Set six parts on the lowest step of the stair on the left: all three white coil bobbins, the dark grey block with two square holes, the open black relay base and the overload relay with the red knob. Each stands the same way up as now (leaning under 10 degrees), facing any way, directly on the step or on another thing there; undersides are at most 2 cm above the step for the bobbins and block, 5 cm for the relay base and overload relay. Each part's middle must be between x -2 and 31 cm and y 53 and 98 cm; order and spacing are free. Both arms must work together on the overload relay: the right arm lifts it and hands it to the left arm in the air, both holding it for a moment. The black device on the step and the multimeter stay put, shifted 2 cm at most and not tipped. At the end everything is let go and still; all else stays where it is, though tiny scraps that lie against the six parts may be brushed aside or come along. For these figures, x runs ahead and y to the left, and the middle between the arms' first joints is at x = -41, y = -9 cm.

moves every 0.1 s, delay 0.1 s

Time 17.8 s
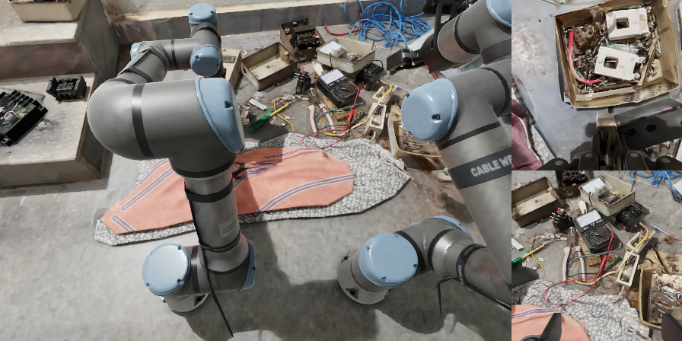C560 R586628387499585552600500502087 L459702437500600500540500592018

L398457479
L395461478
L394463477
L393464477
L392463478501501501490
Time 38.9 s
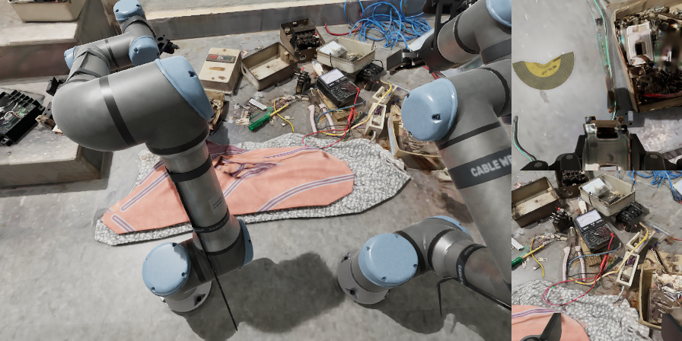C560 R586628387499585552600500502087 L408701441500600499590499457043

L399446473501488500490
L399447473501488499490
L400447473500488499490
L400447473500487499490
L400447473500487500490
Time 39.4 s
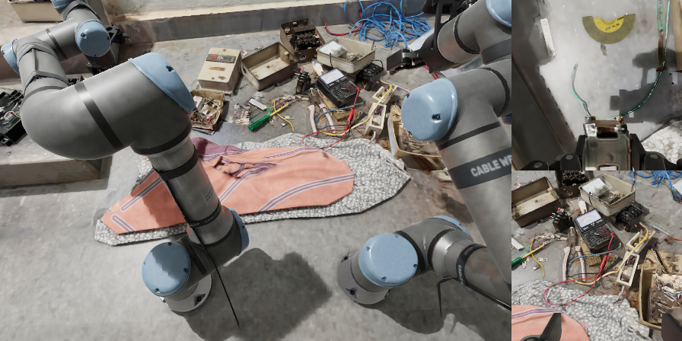C560 R586628387499585552600500502087 L378686433501600499595499469043

L401454473500487500490
L402460473500488500490
L419488478500491500490
L436515482500494500490
L458540488500496500490
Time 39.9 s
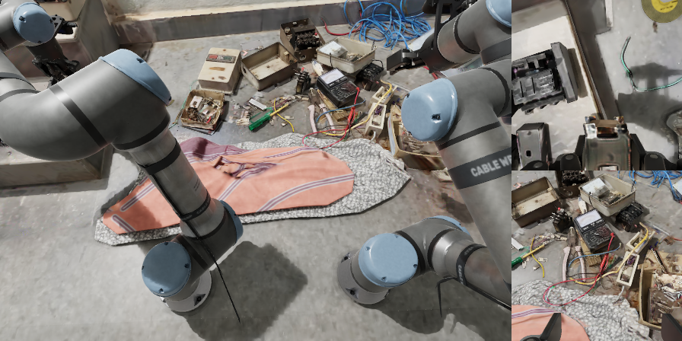C560 R586628387499585552600500502087 L350674425501600499598499481043

L475556493
L487557496
L494553498
L497542499
L499533499
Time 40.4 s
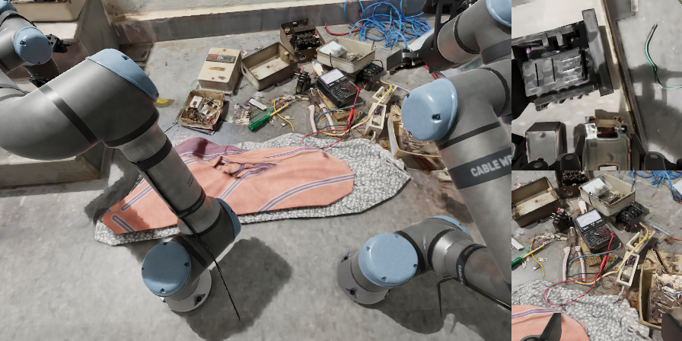C560 R586628387499585552600500502087 L342689422501600499599499484043

L499521499
L500512499
L499506499
L499502499
hold
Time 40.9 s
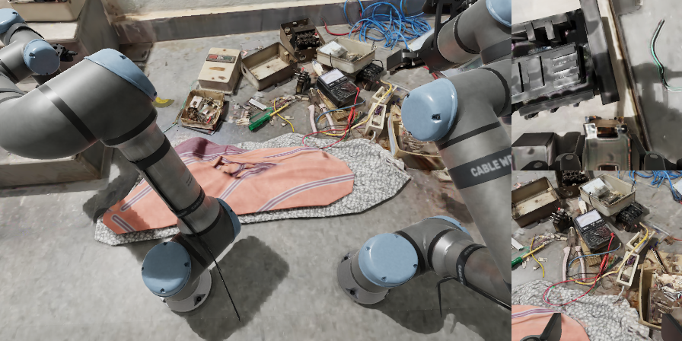C560 R586628387499585552600500502087 L341696422501600499599499484043

hold
hold
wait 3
R494509509501501500462 L501499501500500500514
R488518518502503500462 L501499501500500500512
R478536535504506500462 L500485501500500500512
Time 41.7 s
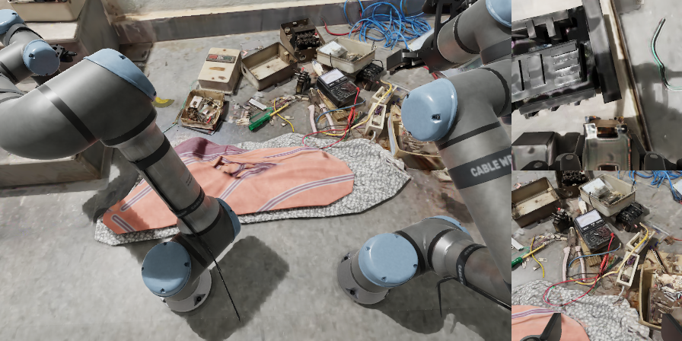C560 R585629388499585552600500502087 L341696422501600499599499484043

R469550548505508500490 L500472501501499500512
R461562560506510500471 L514453506501490500512
R456570567507511499486 L527438510501480500500
R453575571507512499500 L553445519500471500500
R451577573507512499500 L574456526500465500500
